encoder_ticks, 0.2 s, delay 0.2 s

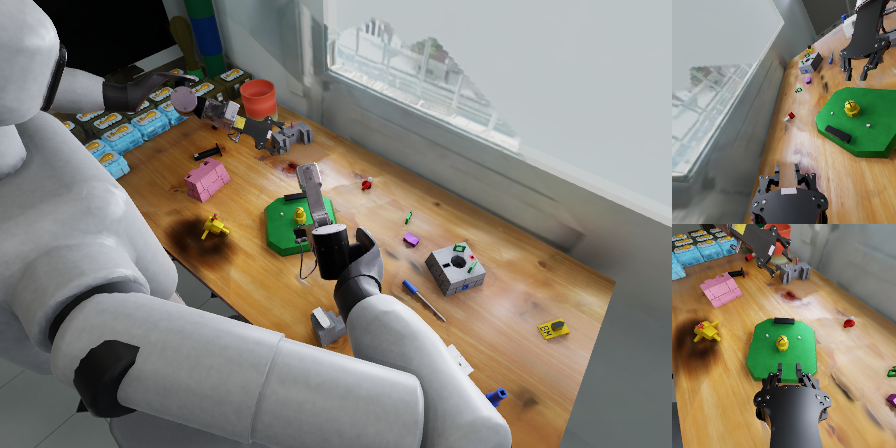R joints 76 60 -110 -118 70 16 -4, 383 -51 82, 39 66 -65, 86 -50 0, 26. L joints -48 68 70 -97 -22 -4 -19, 514 191 121, 61 -64 -47, -75 -26 -61, 29. Camera 49 -447 735, 45 43 -78, 69 -73 0
2916,2731,801,710,2848,2224,2000,26,1505,2821,2843,949,1795,2000,1837,29

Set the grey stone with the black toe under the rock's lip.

2916,2731,802,710,2848,2224,2000,27,1555,2822,2777,909,1666,2166,1902,29
